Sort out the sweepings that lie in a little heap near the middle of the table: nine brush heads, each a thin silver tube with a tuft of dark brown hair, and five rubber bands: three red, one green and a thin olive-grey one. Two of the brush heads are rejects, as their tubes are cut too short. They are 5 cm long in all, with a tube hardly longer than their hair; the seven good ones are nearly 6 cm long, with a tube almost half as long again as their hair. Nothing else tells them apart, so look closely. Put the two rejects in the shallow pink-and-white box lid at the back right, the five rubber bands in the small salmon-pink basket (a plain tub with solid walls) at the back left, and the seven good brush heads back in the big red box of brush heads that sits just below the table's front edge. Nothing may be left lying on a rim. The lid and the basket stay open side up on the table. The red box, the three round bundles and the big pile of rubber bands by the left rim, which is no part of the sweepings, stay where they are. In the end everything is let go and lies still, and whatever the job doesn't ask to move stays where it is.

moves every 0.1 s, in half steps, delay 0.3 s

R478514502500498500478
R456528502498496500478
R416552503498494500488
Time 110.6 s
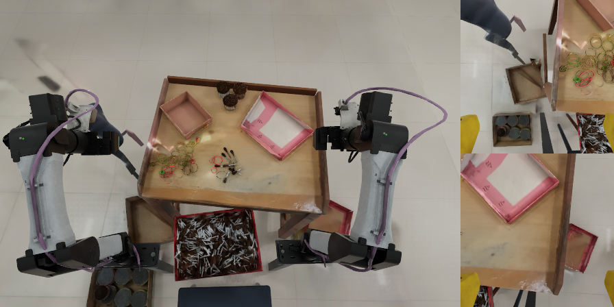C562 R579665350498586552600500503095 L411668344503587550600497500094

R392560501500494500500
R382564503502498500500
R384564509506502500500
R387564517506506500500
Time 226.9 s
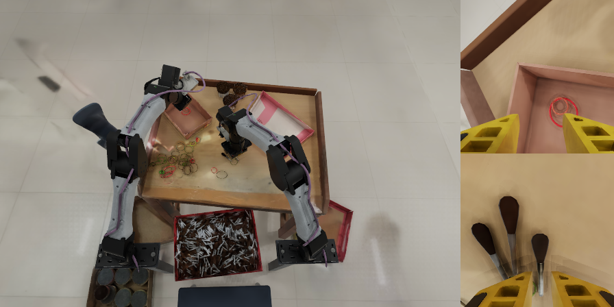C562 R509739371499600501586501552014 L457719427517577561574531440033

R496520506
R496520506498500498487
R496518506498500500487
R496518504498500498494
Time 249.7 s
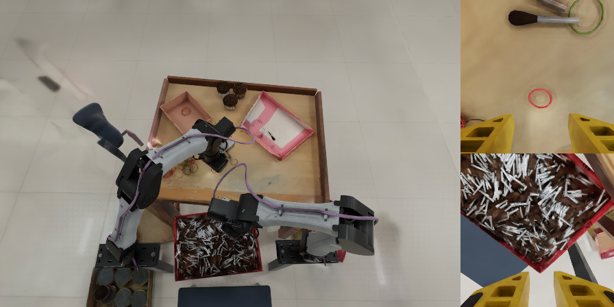C562 R508722294489599503570505571018 L491731354509599508578498437041

hold
hold
L498524498496496504500
L496544496493494507500
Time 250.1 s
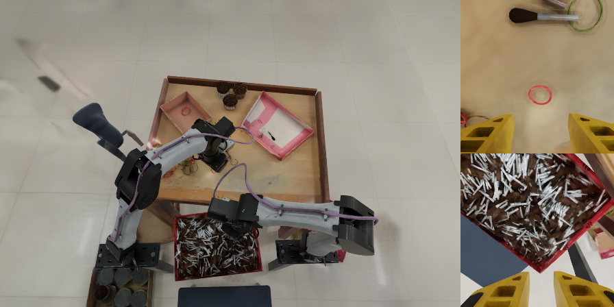C562 R508722294489599503570505571018 L491730354509599508578498437041

L496558496491494509500
L496568496489494511500
L496570496487496511500
L496562498489498511500
L498548500493500507500
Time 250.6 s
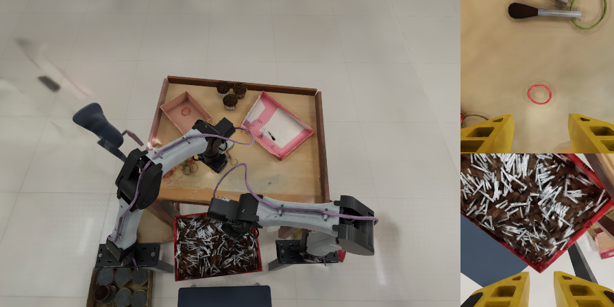C562 R508722294489599503570505571018 L491732353507600506579498439041

L502540504494500504500
L502536506
L502538506
L502536506
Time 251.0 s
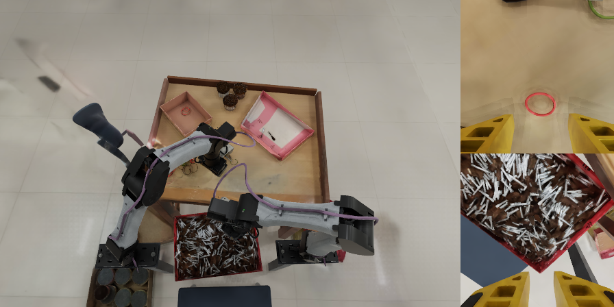C562 R508722294489599503570505571018 L490738352503600502580499440041

L502534504496500504500
L500534504496500504473
L500534502496500504473
L502530504496500502486
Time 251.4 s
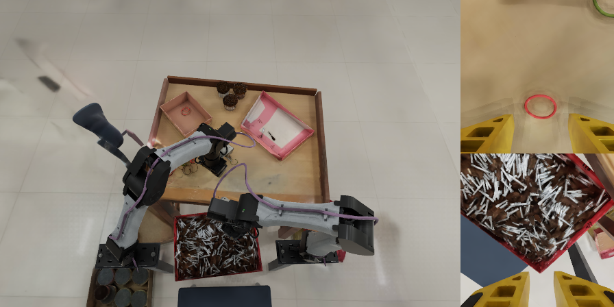C562 R508722294489599503570505571018 L490739352503600501580499440041

L502528504
L502528504
L502528504
L502502506502500500500
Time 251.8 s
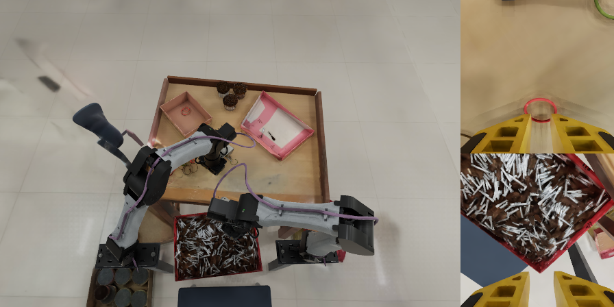C562 R508722294489599503570505571018 L490739352503600501580499440014

L502476506506500496500
L502428506515500487500
L502380504524500480500
L502362504528500476500
